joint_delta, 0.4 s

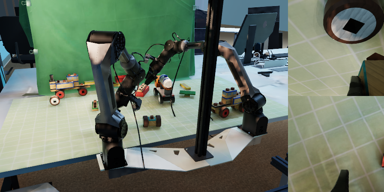R joints 24 126 -112 28 55 -58, 470 -1 118, 25 51 -82, 93 -36 6, 72. L joints -41 81 -37 33 64 55, 203 263 67, 21 46 -86, -90 43 1, 43. Camera -689 424 499, 88 -31 -36, -33 -94 0

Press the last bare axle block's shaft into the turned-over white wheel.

R500500500500500500499 L490500487496509495488
